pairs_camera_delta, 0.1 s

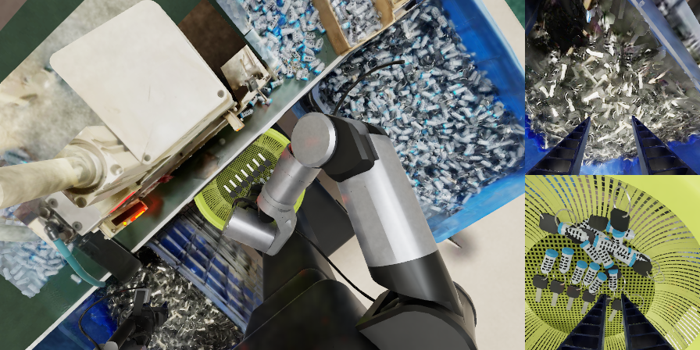R -35 64 858, 0 -17 98, -43 89 16, 21. L -370 450 982, -1 -10 99, 100 4 1, 54. Camera 756, 0 17 -99

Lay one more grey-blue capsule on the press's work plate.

R: position x=+1 y=+1 z=+4 rotation rx=-0.1 ry=-0.1 rz=+0.2 grip=-1 | L: position x=+0 y=+0 z=+0 rotation rx=+0.1 ry=+0.0 rz=+0.0 grip=+2
